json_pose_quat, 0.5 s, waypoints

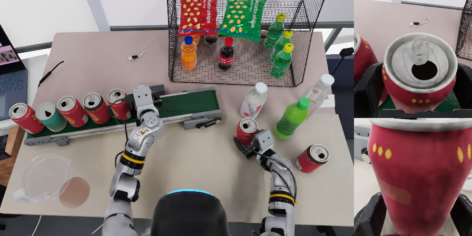R 386 -185 35, 78 58 -25, 59 -81 -2, 66. L 458 154 160, 88 30 -36, 31 -95 -3, 66. Camera 10 -6 853, 47 6 -88, 4 -100 -4
{"right": {"position": [0.386, -0.185, 0.035], "rotation": [0.198, -0.753, -0.240, -0.580], "gripper": 0.066}, "left": {"position": [0.458, 0.154, 0.160], "rotation": [0.101, -0.815, -0.122, -0.557], "gripper": 0.066}}

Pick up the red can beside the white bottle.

{"right": {"position": [0.386, -0.185, 0.036], "rotation": [0.199, -0.751, -0.239, -0.583], "gripper": 0.050}, "left": {"position": [0.458, 0.156, 0.162], "rotation": [0.098, -0.813, -0.132, -0.559], "gripper": 0.050}}
